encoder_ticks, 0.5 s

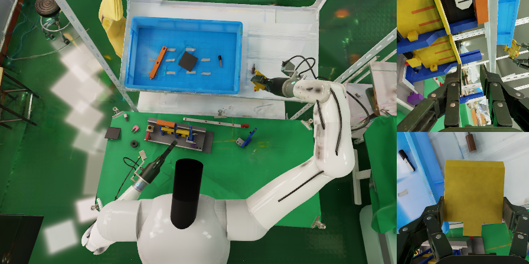R joints 157 -42 -120 51 -53 -70 115, 581 -329 374, 53 25 -81, -32 -82 -47, 69. L joints -12 59 27 -61 -1 63 -1, 354 71 160, 78 -62 6, -18 -14 97, 24. Camera 40 -42 1347, 30 -1 -95, -1 -100 1
3829,1572,678,2631,1442,1251,3357,69,1909,2715,2359,1352,2040,2769,2034,24

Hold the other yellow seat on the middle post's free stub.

3784,1690,755,2625,1615,1139,3290,29,1861,2675,2362,1438,2088,2883,2072,25
